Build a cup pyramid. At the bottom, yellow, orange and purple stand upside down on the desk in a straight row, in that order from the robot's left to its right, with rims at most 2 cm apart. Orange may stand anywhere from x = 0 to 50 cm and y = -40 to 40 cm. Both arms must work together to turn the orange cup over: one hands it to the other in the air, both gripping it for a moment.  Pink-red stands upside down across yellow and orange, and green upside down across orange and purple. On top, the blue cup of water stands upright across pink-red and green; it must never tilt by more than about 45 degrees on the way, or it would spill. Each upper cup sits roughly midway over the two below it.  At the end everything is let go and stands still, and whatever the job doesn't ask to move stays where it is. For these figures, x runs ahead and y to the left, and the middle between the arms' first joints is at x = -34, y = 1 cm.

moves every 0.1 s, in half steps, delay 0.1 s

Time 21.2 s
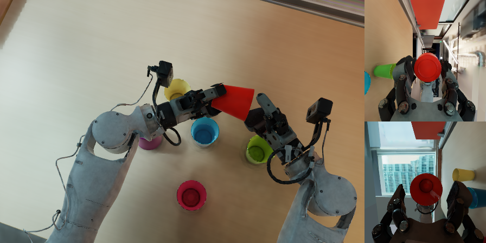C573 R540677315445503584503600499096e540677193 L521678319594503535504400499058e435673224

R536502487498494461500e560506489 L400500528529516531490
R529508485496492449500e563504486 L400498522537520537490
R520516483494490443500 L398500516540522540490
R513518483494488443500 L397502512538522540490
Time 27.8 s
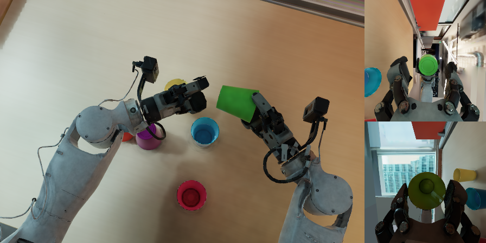C573 R537676316446500584500600500081e542677191 L515678323593501537500400502077e424672227

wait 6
L510498497
L517498495
L534496487
L547496483
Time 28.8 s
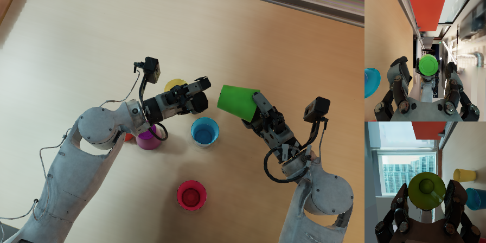C573 R537676316446500584500600500081e542677191 L518678322592501538501400502077e426673227

L549494482
L542496487
L529494493
L521496493
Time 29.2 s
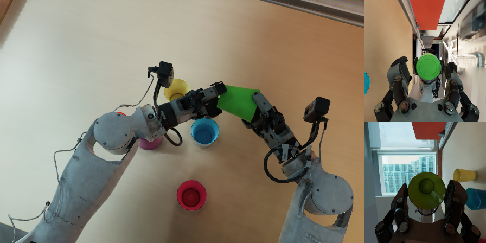C573 R537676316446500584500600500081e542677191 L526677319593501538500400502077e429673226

L512500498
L506498500
hold
hold
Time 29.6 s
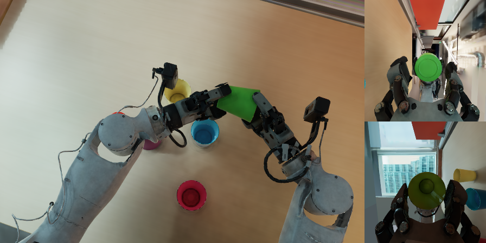C573 R537676316446500584500600500081e542677191 L527677319593501538500400502077e430673226

hold
L503498501502502499460
L502500499502502499460
L500500500500500500460
L499500498500500500460
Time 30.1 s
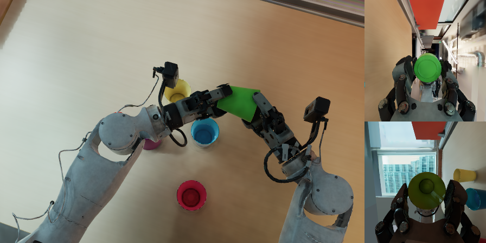C573 R537676316446500584500600500081e542677191 L527677319593501537500400502058e430673226

L499500498500500500460
L499502498500500500460
hold
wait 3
R500500500500500500516
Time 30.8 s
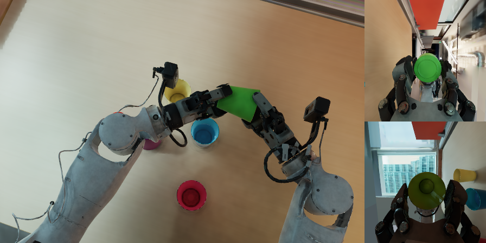C573 R537676316446500584500600500081e542677191 L527677319593501538500400502058e430673226

R500500500500500500516
R500500500500500500514
hold
hold
